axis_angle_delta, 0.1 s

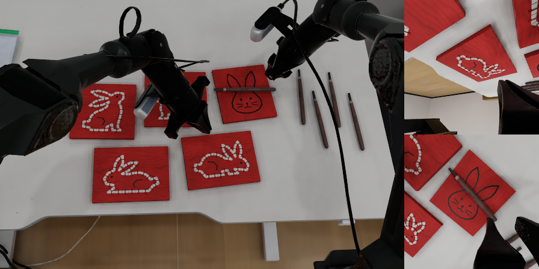R 457 -254 95, 9 20 -98, 75 -65 -7, 34. L 321 -92 79, -32 -53 -79, 87 -50 -2, 0. Camera 0 -5 851, 37 -10 -92, -4 -100 9

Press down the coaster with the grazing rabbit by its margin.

right position: 1.0 -3.2 0.3; rotation: -0.31 -0.33 -0.89 12.9; gripper: 3.5
left position: -1.0 2.1 0.7; rotation: -0.10 -0.01 -1.00 11.7
